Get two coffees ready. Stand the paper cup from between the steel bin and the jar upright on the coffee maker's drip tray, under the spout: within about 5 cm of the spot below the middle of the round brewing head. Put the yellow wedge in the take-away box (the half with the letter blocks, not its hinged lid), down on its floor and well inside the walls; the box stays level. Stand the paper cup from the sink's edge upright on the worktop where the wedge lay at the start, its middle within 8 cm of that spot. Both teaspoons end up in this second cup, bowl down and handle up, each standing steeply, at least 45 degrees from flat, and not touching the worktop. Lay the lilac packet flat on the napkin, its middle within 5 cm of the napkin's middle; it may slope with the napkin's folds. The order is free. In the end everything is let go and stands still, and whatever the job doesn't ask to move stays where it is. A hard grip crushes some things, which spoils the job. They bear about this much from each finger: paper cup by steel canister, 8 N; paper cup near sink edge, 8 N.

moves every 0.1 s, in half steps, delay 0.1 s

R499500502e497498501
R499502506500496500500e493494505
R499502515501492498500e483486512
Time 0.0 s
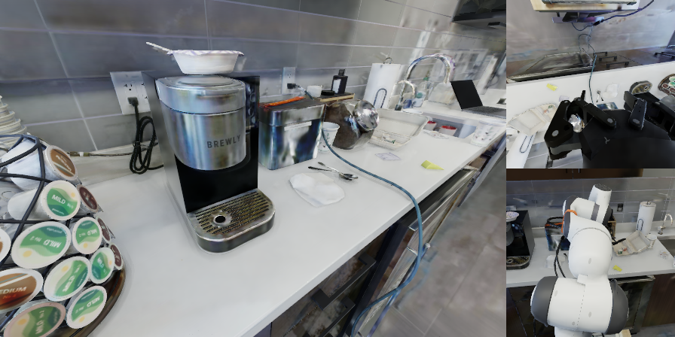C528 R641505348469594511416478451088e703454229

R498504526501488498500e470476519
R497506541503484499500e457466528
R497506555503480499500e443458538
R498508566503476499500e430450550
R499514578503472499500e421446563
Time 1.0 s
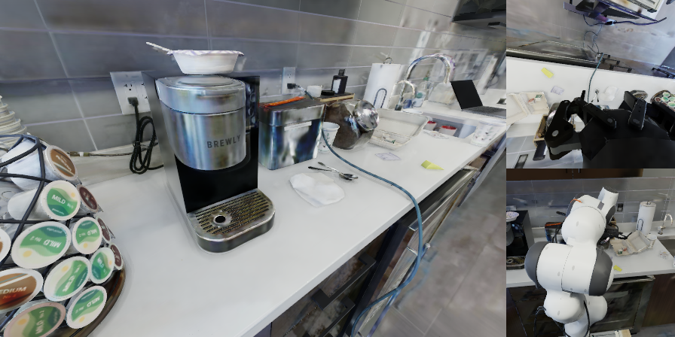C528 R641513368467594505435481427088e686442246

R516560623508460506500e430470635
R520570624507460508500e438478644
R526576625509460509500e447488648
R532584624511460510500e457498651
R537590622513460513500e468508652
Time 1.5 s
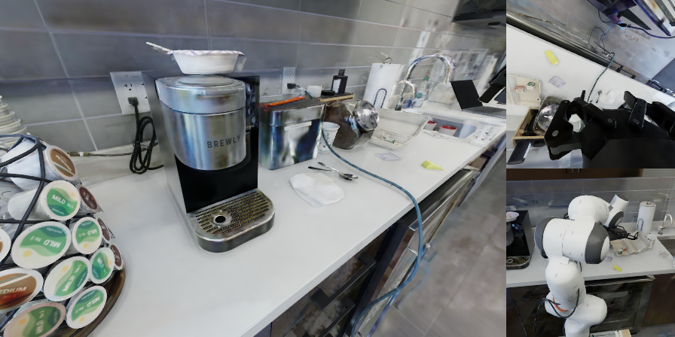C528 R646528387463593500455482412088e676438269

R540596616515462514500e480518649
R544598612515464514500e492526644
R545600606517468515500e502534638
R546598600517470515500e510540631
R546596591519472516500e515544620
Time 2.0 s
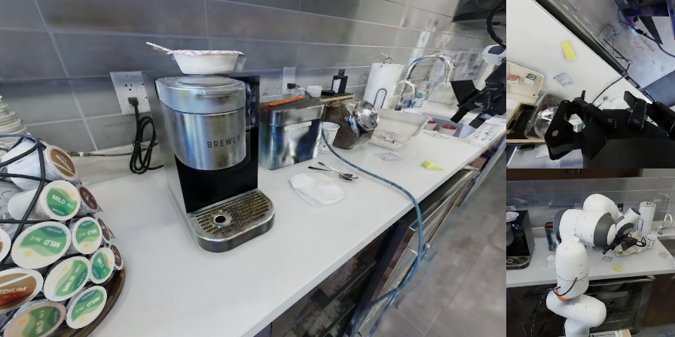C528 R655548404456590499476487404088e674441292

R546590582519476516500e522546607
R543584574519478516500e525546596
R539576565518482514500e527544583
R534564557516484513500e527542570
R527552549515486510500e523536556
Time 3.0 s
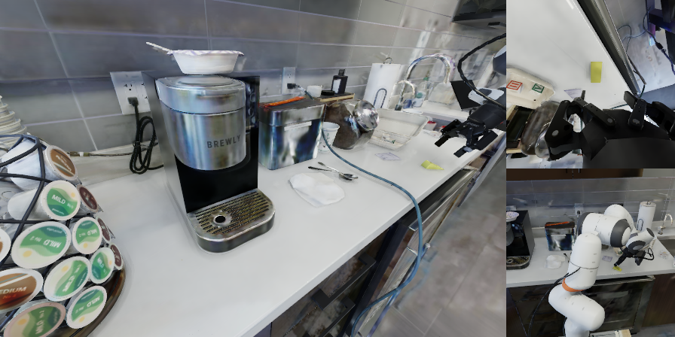C528 R667572416447585500494496400088e679452315

R498490517507498504500
R499490515507498504500
R500492513505500503500
R501494512
R501496507
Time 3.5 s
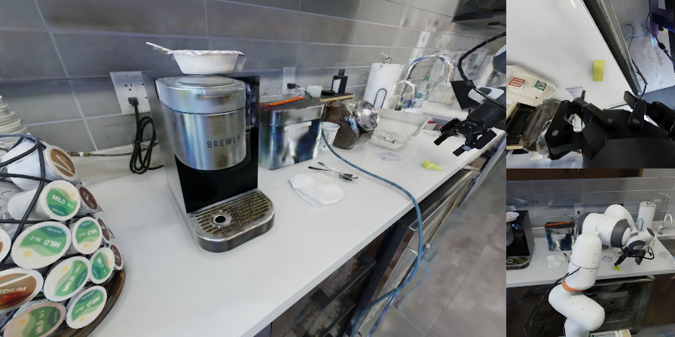C528 R667571418446584502494498400088e680453315

R500500504
hold
hold
hold
hold
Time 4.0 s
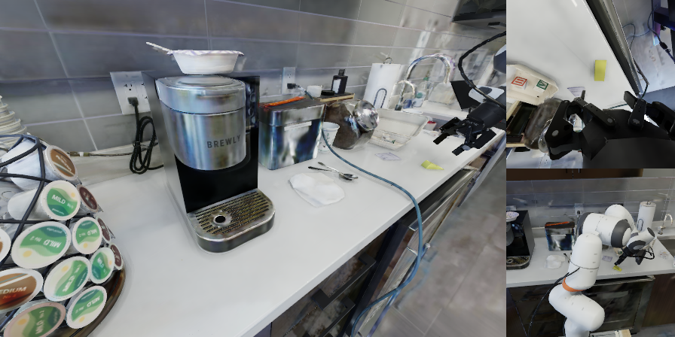C528 R667571418446584503494499400088e680453316

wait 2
R496522504
R492544507
R492544507
R492550507
R495546506
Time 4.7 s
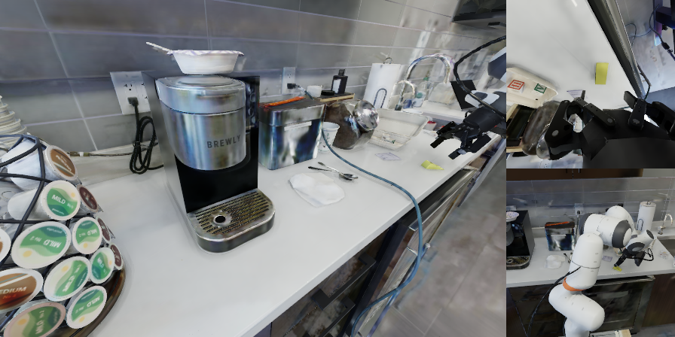C528 R666577419446584503494499400088e680455318

R496540507
R497530505
R497524505500498500468
R498520504500498500468
R498518504502498501470
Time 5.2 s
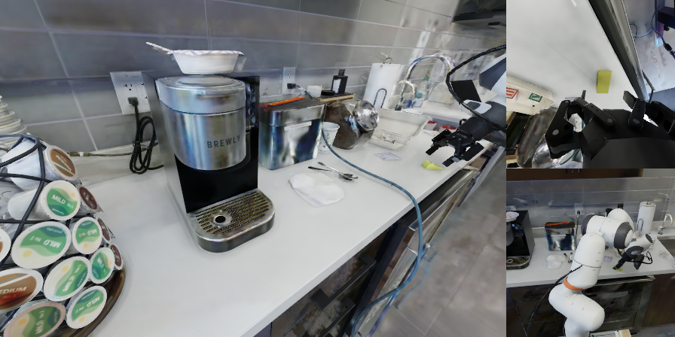C528 R666583420445584502494499400076e681458322

R499516502502500501480
R497516501500500500490
R498516499
R497514501
R499512502
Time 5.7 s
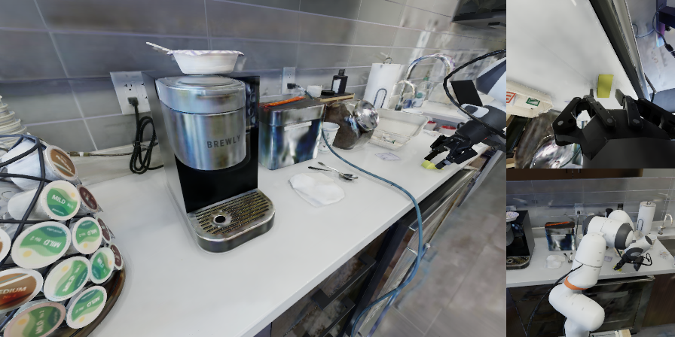C528 R666586420445584502494499400055e681459323

R499508502
R499504502
R499502502500500500460
R498500499500500500460
R498500499500500500460
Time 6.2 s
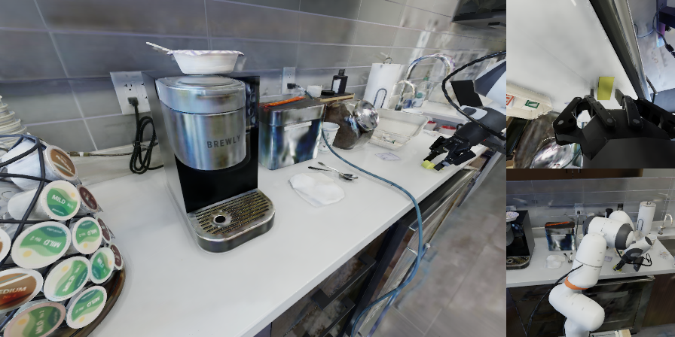C528 R666587420445584502494499400048e681460324

R498500499500498500460
R498500499500498500466
R498500499500500500470
R498500499500500500470
R500500500500500500470
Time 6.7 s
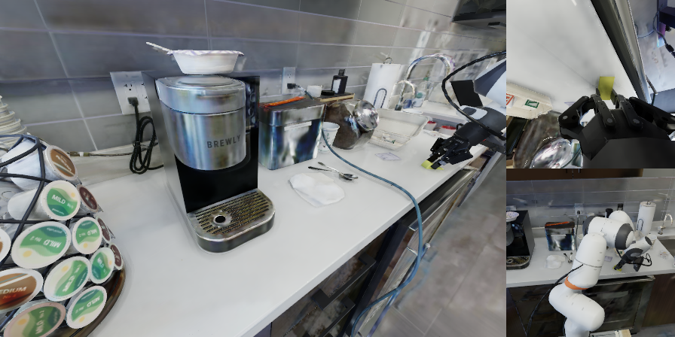C528 R665587420445584502494499400029e681459323

R501500498
R501500498
R501500498
R501500498
R501500498
R501500498
R501500498
R501500498
R498476504
R498450508
R493418532500510500490
R488390550498520499490
R484402566496536500490
R483426574496546500490
R483456579496552500490
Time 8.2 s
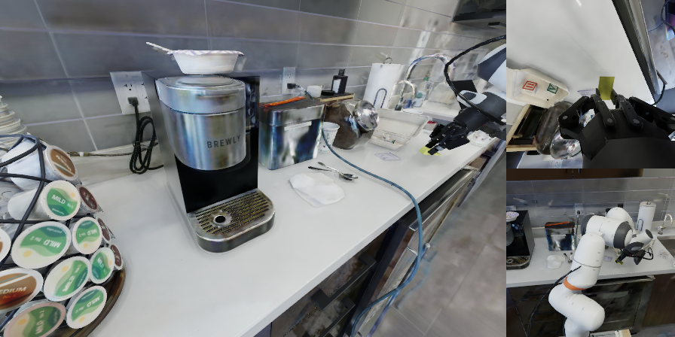C528 R664573431446583511481501402029e679458322

R485478582494556499490
R487488588494558499490
R488492595496560500490
R488494599496560500490
R489494602496558503490
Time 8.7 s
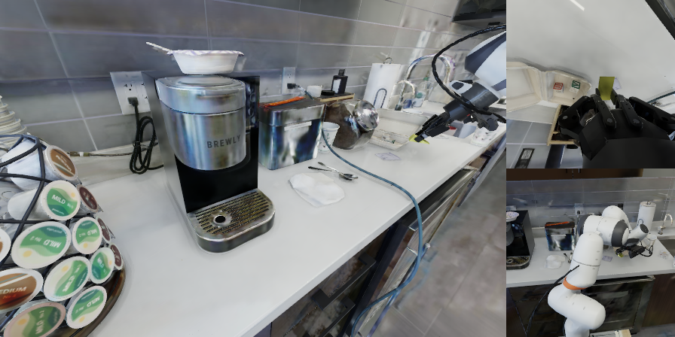C528 R660570447453584528449501414029e675459324

R486494603496558503490
R486494607497558501490
R489498584497544501490
R486500585497538501490
R486502589498538499490
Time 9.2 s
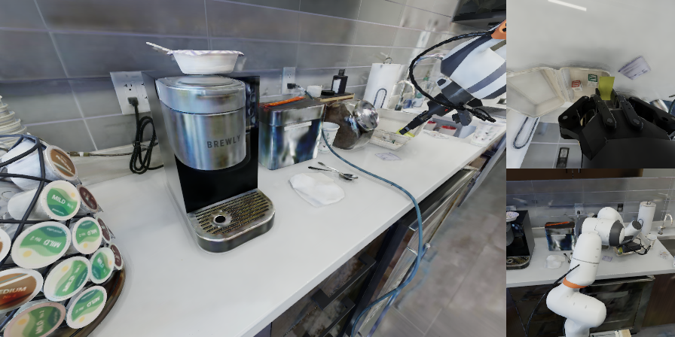C528 R657568462462583541426499433029e669465329

R488502590496538498490
R480508597497536496490
R474510601497534496490
R471514606499532497490
R480512588500526496490
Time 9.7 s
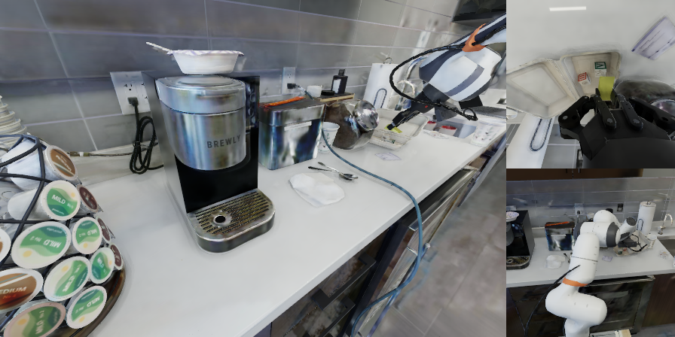C528 R652569477471583547414498450029e663475336

R481528587500524496490
R483538583500522496490
R483542579499520497490
R488548559499516497490
R494550542499510497490
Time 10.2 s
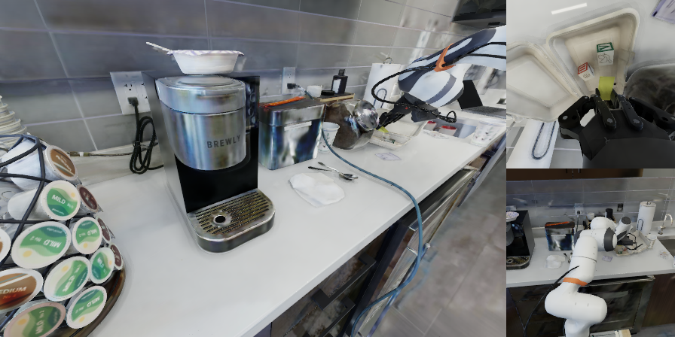C528 R648575488476583550408498460029e658488342

R500544527499506497490
R505528521499506497490
R507520517499506497490
R508514515499506497490
R507514513
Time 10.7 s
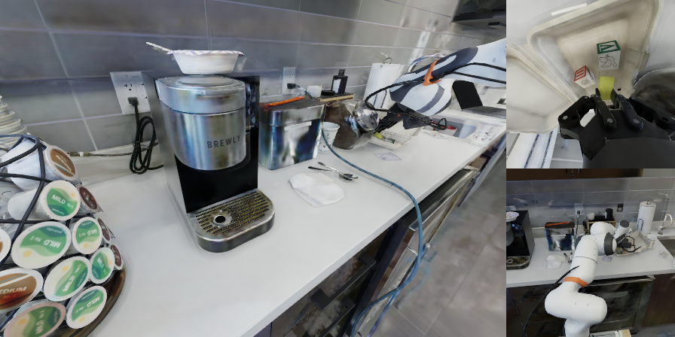C528 R647582491477584550408498461029e658495345

R508512511
R509514509
R509514509
R509514509
R508512511
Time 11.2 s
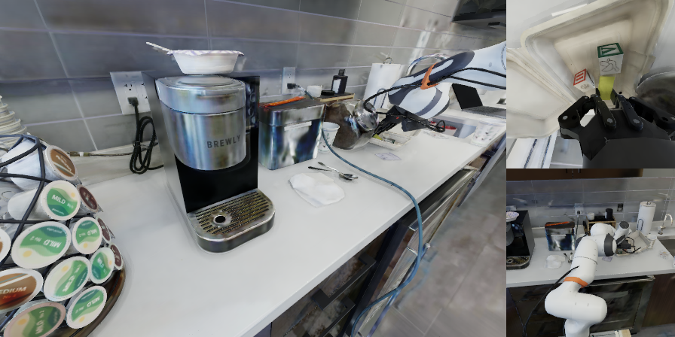C528 R647585491478584549408499461029e657497346

R508506511
R508502511
R506498510
R506498510
R507498508500506500516
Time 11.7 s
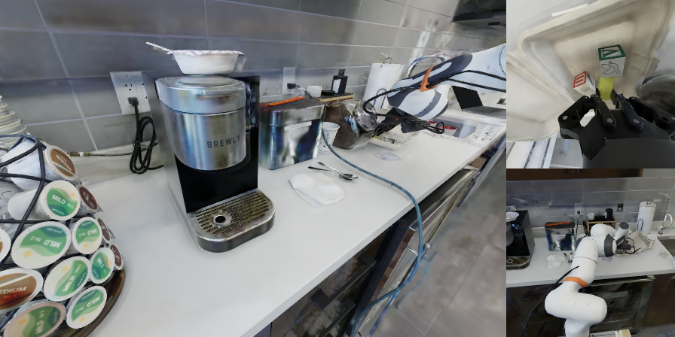C528 R647586491478584550408499461029e657498346

R507500508501504498516
R506502505501502498516
R503502504500500500510
hold
hold
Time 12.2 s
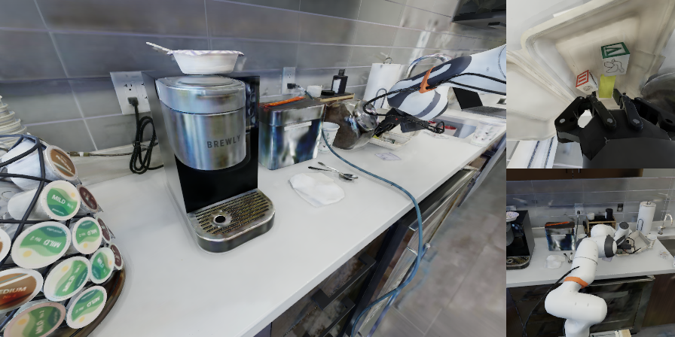C528 R648586492479584550407500463045e658499346

hold
R496500498
R497500496
R497500496
hold
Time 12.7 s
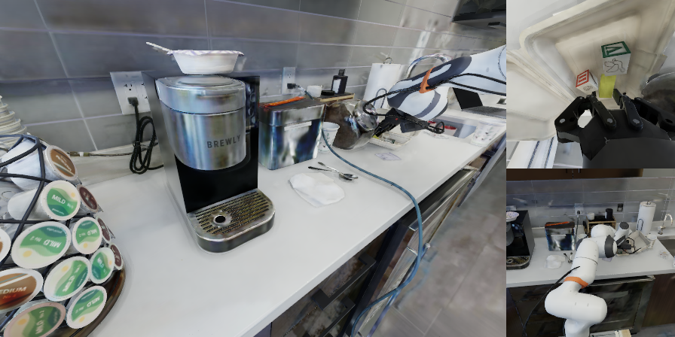C528 R648586492479584550407499463045e658499346

hold
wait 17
R503472495
R503446490
R515406479500504500500
R528378467501506498500
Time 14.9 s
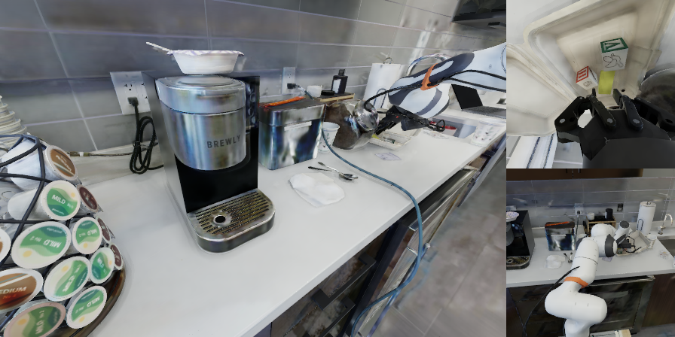C528 R648580492478583551407499462045e659495345

R553394457501512498540
R570422446501516498540
R583452441501520498540
R567478451501518498531
R568484454504520497522
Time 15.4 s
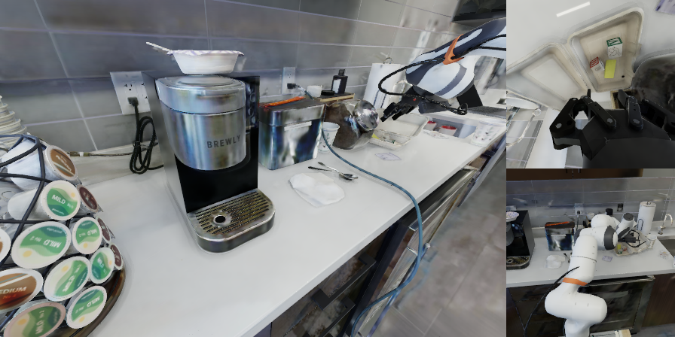C528 R659563487482583553405500468075e660480339

R573484458507522499513
R583478459509526500500
R569480465509522500500
R572476465509522500500
R576474465509522500500
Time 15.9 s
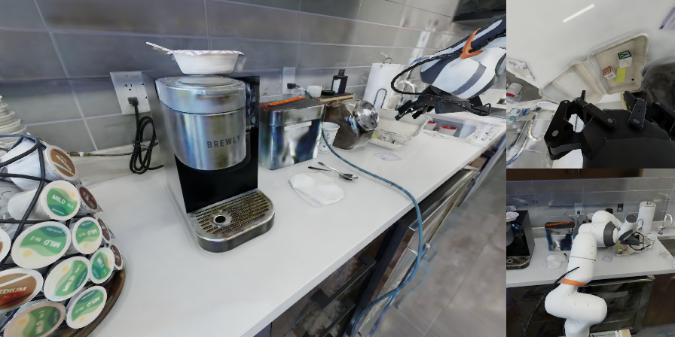C528 R672561481489581557402501479088e662473335

R586472463509524500500
R572476469509520500500
R576478469509520500500
R582478470511522501500
R594478469511524501500
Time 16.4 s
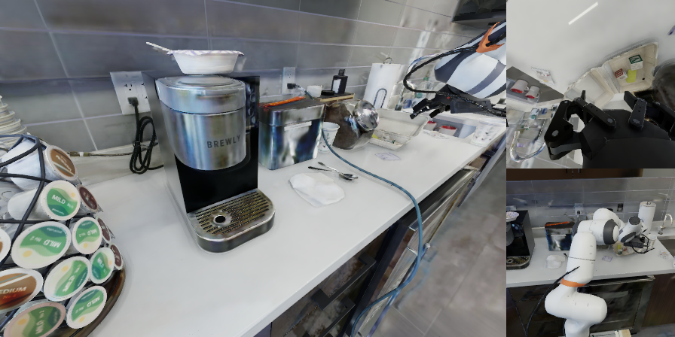C528 R685558475495579560401502490088e664467331

R578480474509520500500
R582482476509520500500
R585482478509520500500
R595484476512522499500
R581486483510518498500
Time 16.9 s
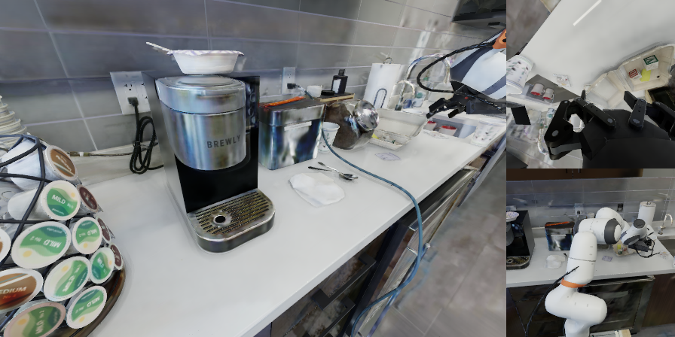C528 R700556470502578563400501501088e667464329

R582488483510518498500
R586488485510518498500
R596490483512520499500
R581490487509518500500
R581492487509518500500
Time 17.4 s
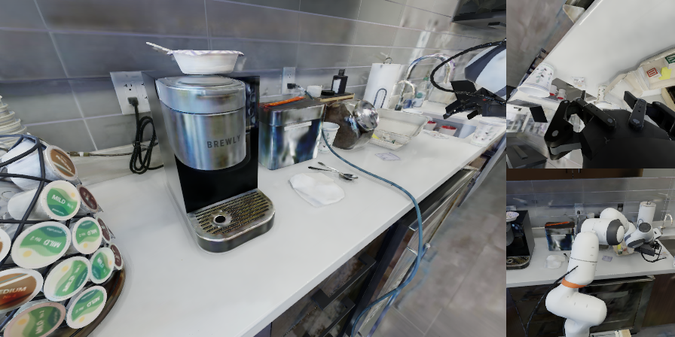C528 R716556466508576565401502510088e671463328

R584492489509518500500
R593494489512520499500
R581496491510516498500
R585498491510518498500
R589500493510520498500
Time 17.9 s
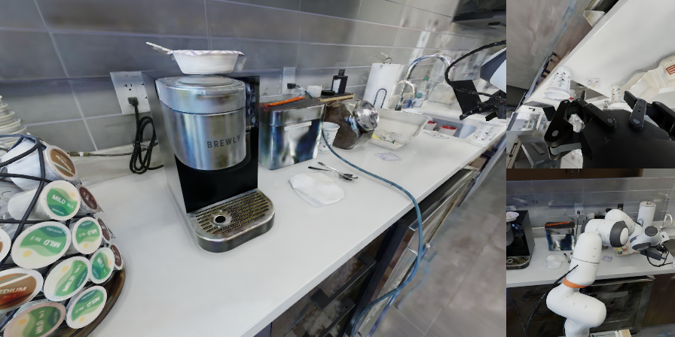C528 R730556463513574566402501518088e676463328

R598500493510520498500
R584502498510518498500
R589504500511518496500
R590504503511518496500
R590504508509518496500
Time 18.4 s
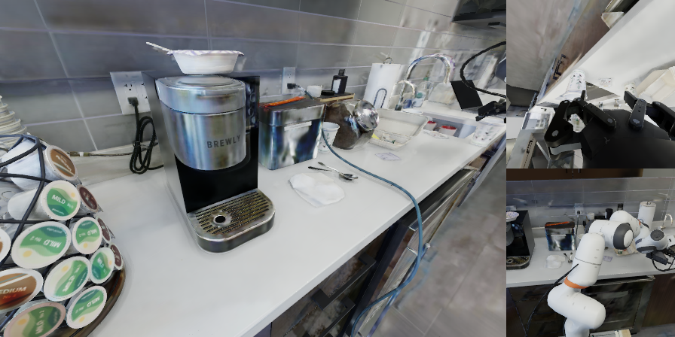C528 R743556459518572567404500526088e681464328

R585504509509518496500
R571504516509516496500
R561504517509514496500
R554504518509512496500
R551502519509512496500
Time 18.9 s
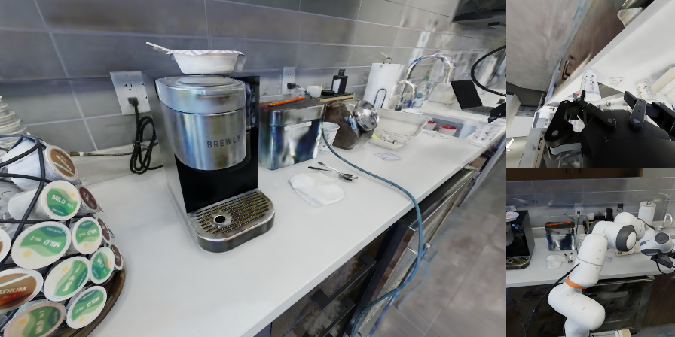C528 R753557457522571567405499532088e684465329

R549502518508512497500
R547500517506512496500
R546502516506510496500
R546502516506512496500
R546502516508512497500
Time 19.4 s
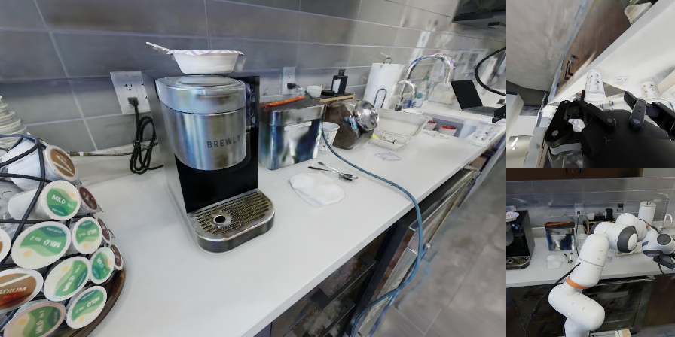C528 R757557456524571567406499534088e686466329

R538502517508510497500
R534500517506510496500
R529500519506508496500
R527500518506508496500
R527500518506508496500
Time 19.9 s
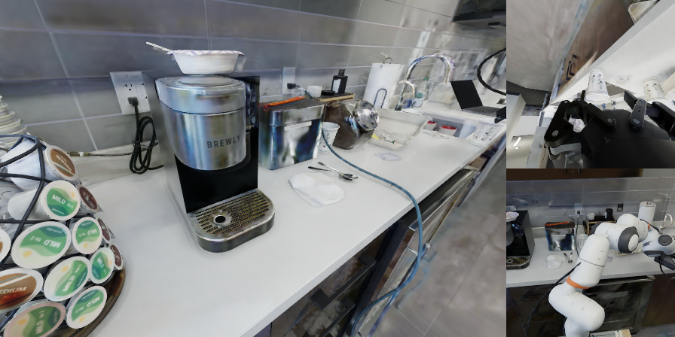C528 R758557456524570567406499535088e686467330

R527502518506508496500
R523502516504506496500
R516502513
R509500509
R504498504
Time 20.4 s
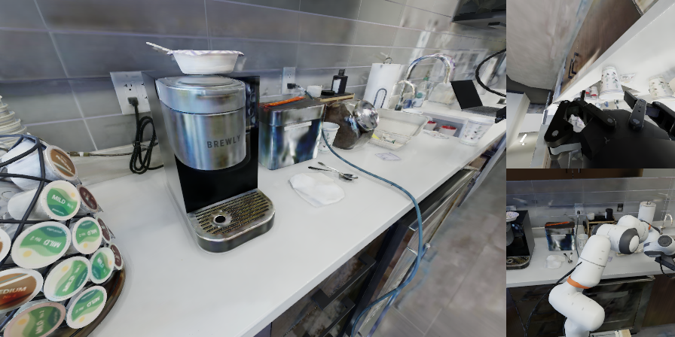C528 R762558458528568568408499538088e687469332

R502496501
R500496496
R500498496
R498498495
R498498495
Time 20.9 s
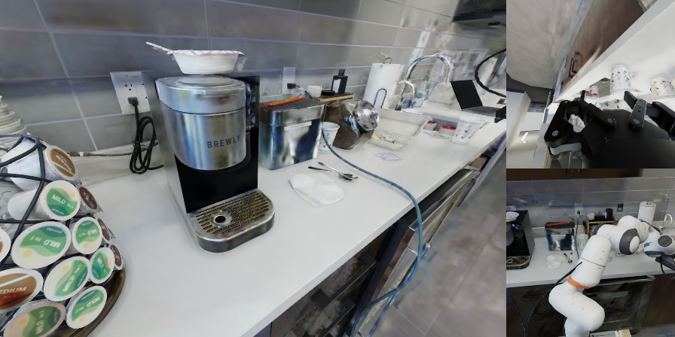C528 R762558459528568568408500538088e687470332

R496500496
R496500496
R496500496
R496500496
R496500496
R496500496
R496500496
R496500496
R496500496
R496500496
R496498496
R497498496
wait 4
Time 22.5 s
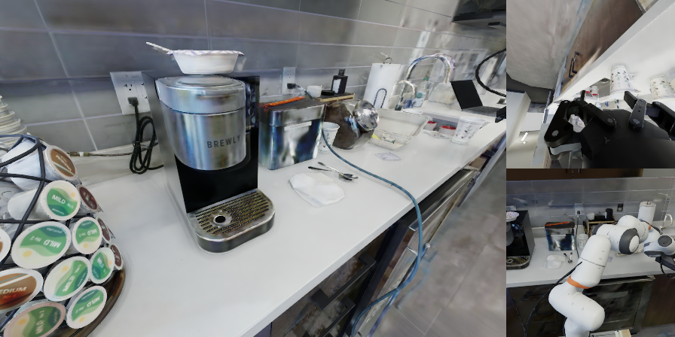C528 R762557458528568568408500538088e687469332

hold
R481512515500496500500
R464524531500492500500
R447536547500490500500
R439546559500488500500
R439554568503488499500
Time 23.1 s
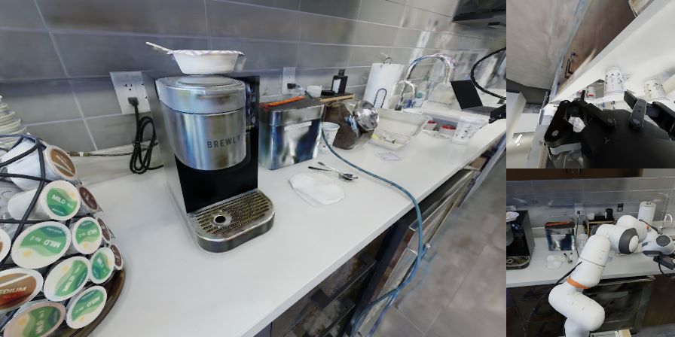C528 R754560461524569568406500533088e686471333

R460544561503492499500
R485544573504496497500
R504544581505498498500
R509544588
R519540586
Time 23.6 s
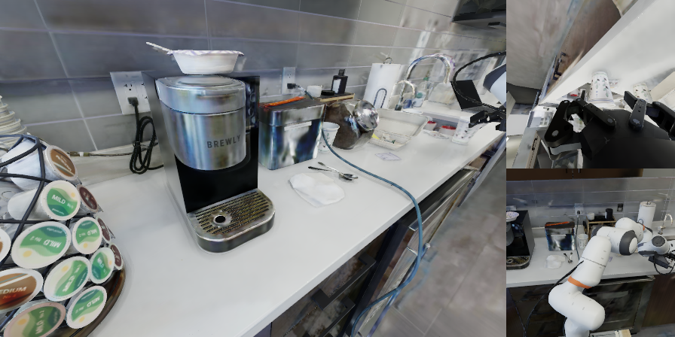C528 R746567470519570569404499527088e684477337

R525534580
R524528573
R521520560
R519518552
R517514547
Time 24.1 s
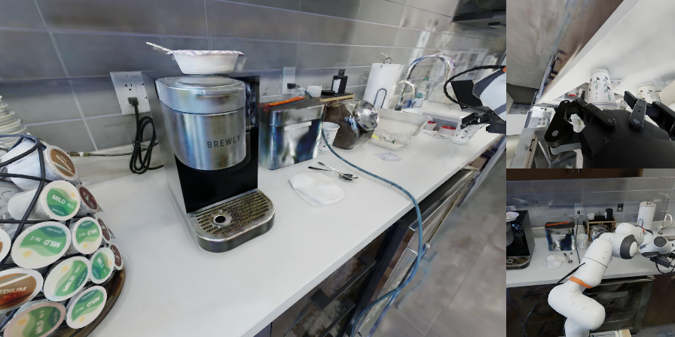C528 R748570478519569570404499527088e684486342

R515514546
R513514540
R514516539
R512516538
R513516536
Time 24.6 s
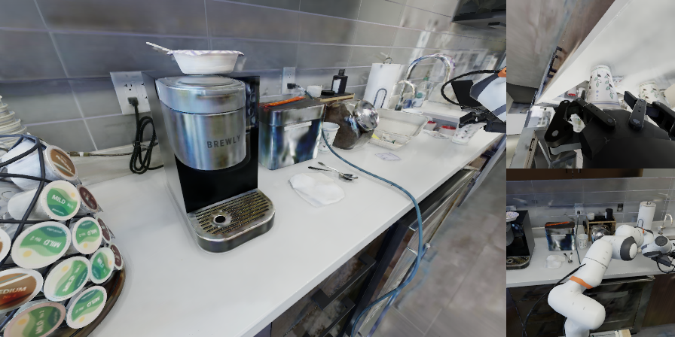C528 R750570481519569570404499527088e685490344

R512516533
R510516530
R508516524
R507514522
R505514521
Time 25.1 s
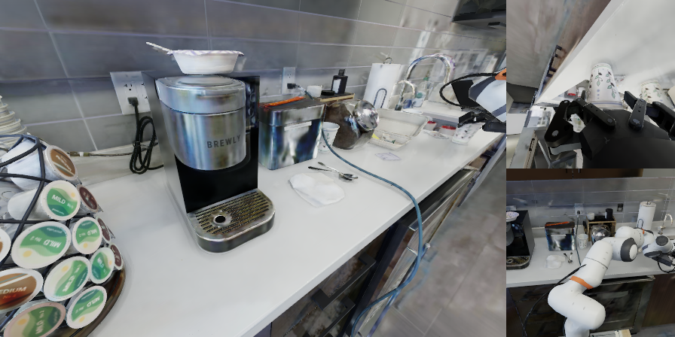C528 R750571483519569570404499527088e685493345

R506514519501502498493
R504512518501502498493
R504506515502502501494
R504500511
R504494506
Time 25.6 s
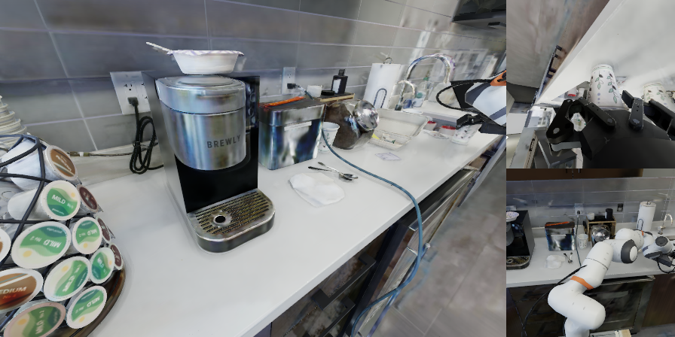C528 R751573485520569570404500528081e685496346

R504494502
R503494499
R502498496
R500500496
R497502496
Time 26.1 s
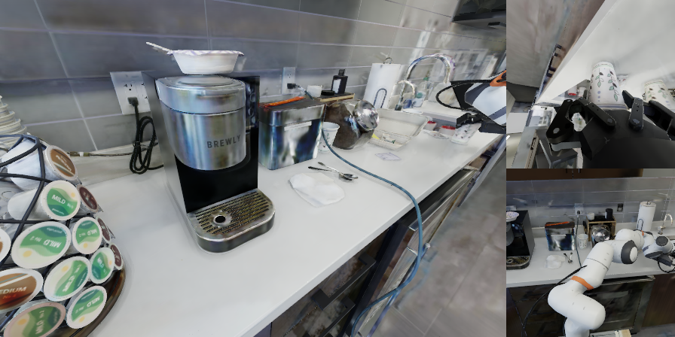C528 R751572486521568570404500528081e686497346

R497500496
R497500496
R497500496
R497500496
R497500496
R497500496
R497500496
R497500496
R497500496
hold
R499498497
R499498497
R499498497
R499498497
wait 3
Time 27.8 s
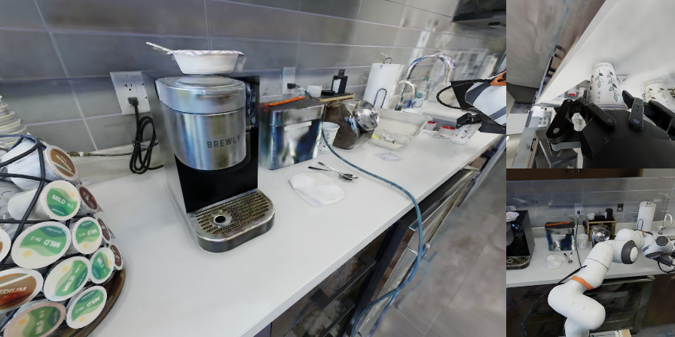C528 R751572486520568570404499528081e686496346

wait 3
R499486502
R501470503
R501450503
R502438501
R479442480500494500500
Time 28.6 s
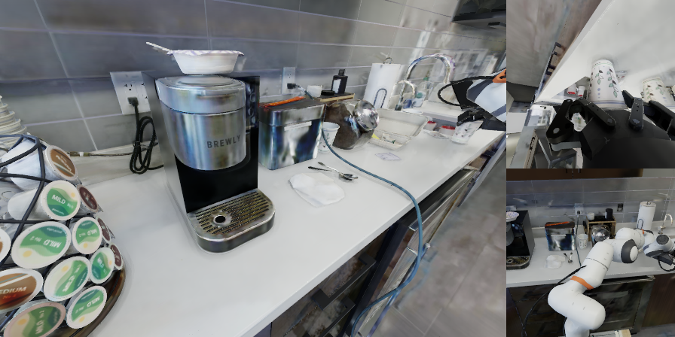C528 R751567486520568571404500527081e685493345

R455454460499488502500
R447470453497484501500
R435480442499480502500
R434488435500478500500
R431494427500476500500
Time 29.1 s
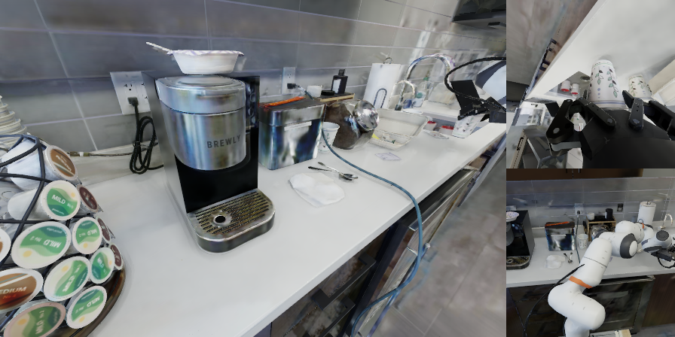C528 R741561481511568572401500515081e685481340

R451496437500482500500
R452494435500482500500
R451496433501482498500
R447498428503480499500
R464496439503486499500
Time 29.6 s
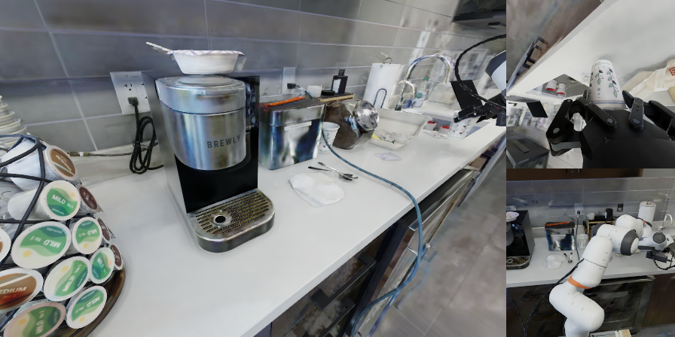C528 R727561471498569573400499498081e686469332

R466496438500486500500
R464496435500484500500
R452500431502480501500
R465498444501484503500
R466496443501484503500
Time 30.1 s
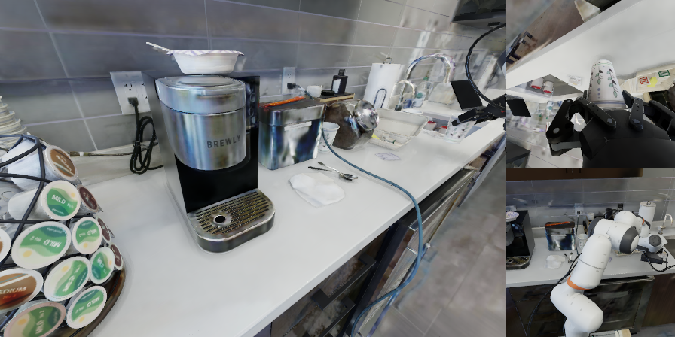C528 R714561461489569572401501484081e686461324

R463496441501482503500
R452496435503480504500
R468496448503486504500
R466492447503486504500
R462492447503484504500
